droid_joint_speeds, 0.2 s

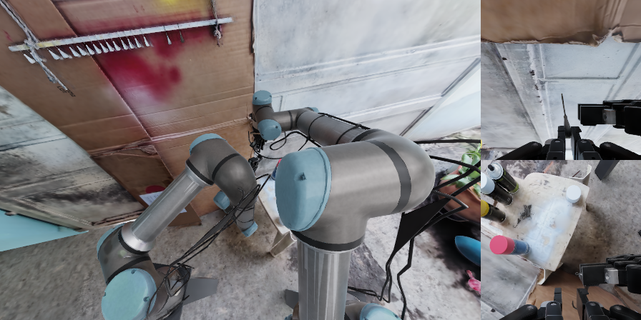R joints 104 -54 82 -118 -90 -39, 638 -4 518, 0 -1 -100, -80 60 0, 20. L joints 47 -22 113 -271 -79 90, 600 -6 490, 85 -53 -1, 1 0 100, 10. Camera 72 -6 1214, 57 11 -81, 12 -99 -6

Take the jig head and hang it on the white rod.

[-0.23, 0.06, -0.04, -0.02, 0.00, -0.23, 0.76, -0.09, -0.16, 0.55, -0.36, 0.14, 0.09, 1.00]
